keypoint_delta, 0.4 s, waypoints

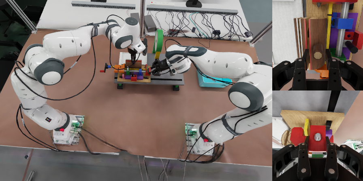R 112 908 571, -72 70 4, -2 5 -100, 37. L -15 855 634, 1 100 1, -2 2 -100, 33. Camera 1113, 1 91 41, 100 -1 0

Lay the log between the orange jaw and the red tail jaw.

R500500500499502464500499537 L499482498497500503497501494
